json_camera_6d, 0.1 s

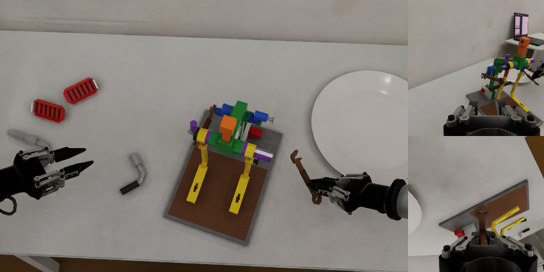R 227 100 1026, -70 -11 71, -64 53 -56, 12. L -226 40 918, 80 -28 53, 55 68 -49, 34. Camera 1092, 0 -42 -91
{"right": {"position": [0.227, 0.100, 1.026], "rotation": [0.314, 0.841, 0.441, -0.641, 0.530, -0.555], "gripper": 0.012}, "left": {"position": [-0.226, 0.040, 0.918], "rotation": [0.224, -0.683, -0.695, 0.554, 0.676, -0.486], "gripper": 0.034}}

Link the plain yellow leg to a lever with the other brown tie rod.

{"right": {"position": [0.210, 0.087, 1.017], "rotation": [0.203, 0.821, 0.533, -0.581, 0.539, -0.609], "gripper": 0.000}, "left": {"position": [-0.226, 0.041, 0.919], "rotation": [0.223, -0.683, -0.695, 0.553, 0.676, -0.487], "gripper": 0.035}}
